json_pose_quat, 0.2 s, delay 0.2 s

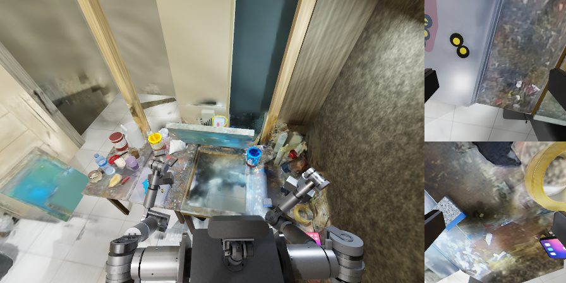R 376 -428 162, 0 -3 -100, -68 -73 2, 80. L 491 407 112, 3 -2 -100, 10 -99 2, 80. Camera -93 53 1243, 66 2 -75, -1 -100 -3
{"right": {"position": [0.376, -0.428, 0.162], "rotation": [0.012, 0.930, -0.368, 0.006], "gripper": 0.080}, "left": {"position": [0.491, 0.407, 0.112], "rotation": [0.010, 0.999, 0.051, 0.017], "gripper": 0.080}}

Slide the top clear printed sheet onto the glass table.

{"left": {"position": [0.570, 0.403, 0.085], "rotation": [-0.018, 0.969, 0.237, 0.062]}}
